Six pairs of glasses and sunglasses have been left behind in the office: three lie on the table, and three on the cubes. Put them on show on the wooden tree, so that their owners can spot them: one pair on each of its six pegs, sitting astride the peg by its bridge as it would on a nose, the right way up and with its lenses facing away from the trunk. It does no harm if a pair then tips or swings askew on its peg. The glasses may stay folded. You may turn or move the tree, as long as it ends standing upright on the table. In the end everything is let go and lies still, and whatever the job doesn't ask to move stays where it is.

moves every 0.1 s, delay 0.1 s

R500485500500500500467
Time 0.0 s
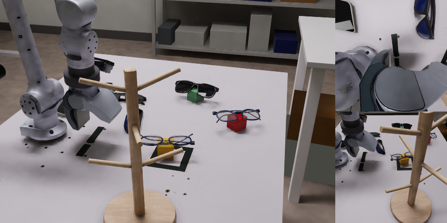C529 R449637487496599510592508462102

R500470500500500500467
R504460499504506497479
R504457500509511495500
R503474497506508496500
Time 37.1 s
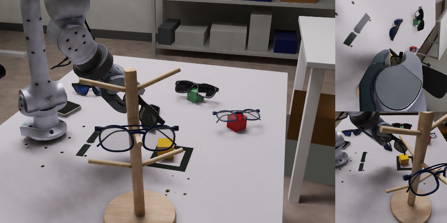C529 R477609470545580539574442534044

R487488459500518492490
R485488462499518492490
R484489465498517492490
R483489468498515493490
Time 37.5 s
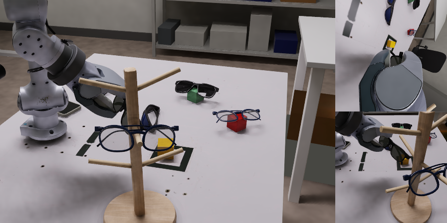C529 R472604455563574525572433517044

R482490472498514494490
R482491474498513495490
R484492478498511496490
R486493482498509496490
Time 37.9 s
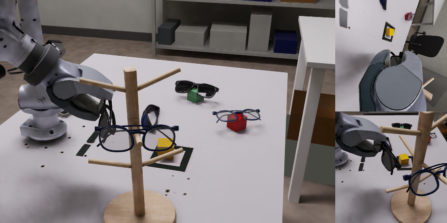C529 R466600446571569513569428508044

R488495486498507497490
R491497490499506498490
R494499494499503499490
R497500497
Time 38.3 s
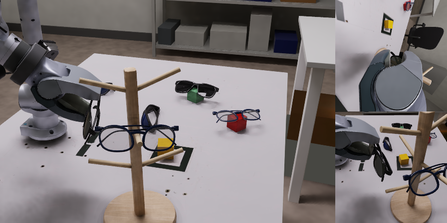C529 R462598441574567504567425503044

hold
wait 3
R503502493500501497490
R511505477499503490490
R518509462499504483490
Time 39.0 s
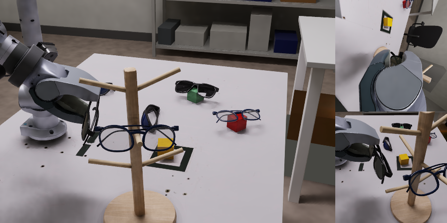C529 R464599436579561502561421504044

R519511458499504480490
R515511464499504481490
R508509479500502487490
R503505493501501495490
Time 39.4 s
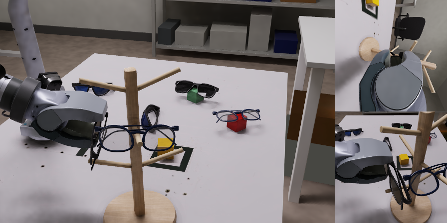C529 R470602422592539496539408503044

R501502499
R500500501
hold
hold
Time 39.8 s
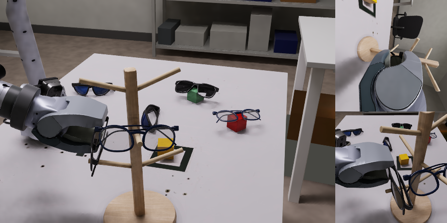C529 R470603421592539496539408502044

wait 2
R501502500
R504510500
R508518501501499501490
R511523503
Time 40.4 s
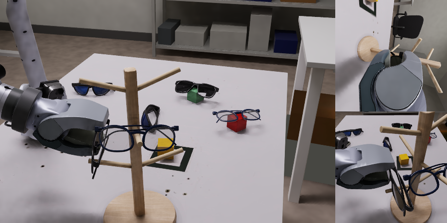C529 R472606421592539496539408503044

R512523504
R510519506
R507512505
R503506503
